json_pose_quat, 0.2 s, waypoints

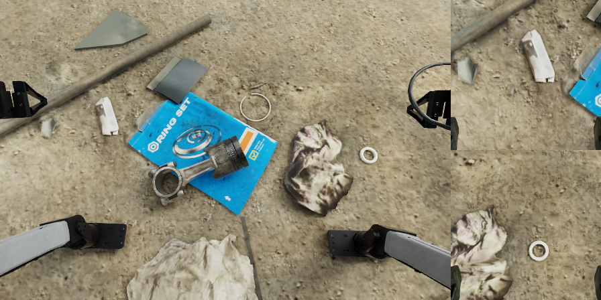R 290 -432 304, 47 2 -88, 4 -100 0, 98. L 288 458 299, 46 3 -89, 7 -100 0, 98. Camera 61 0 725, 29 1 -96, 3 -100 -1
{"right": {"position": [0.290, -0.432, 0.304], "rotation": [0.005, -0.970, -0.019, -0.244], "gripper": 0.098}, "left": {"position": [0.288, 0.458, 0.299], "rotation": [0.008, -0.970, -0.032, -0.239], "gripper": 0.098}}

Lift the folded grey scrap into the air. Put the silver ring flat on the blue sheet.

{"right": {"position": [0.316, -0.385, 0.266], "rotation": [0.029, -0.963, -0.081, -0.255], "gripper": 0.092}, "left": {"position": [0.298, 0.499, 0.239], "rotation": [0.035, -0.957, -0.190, -0.215]}}
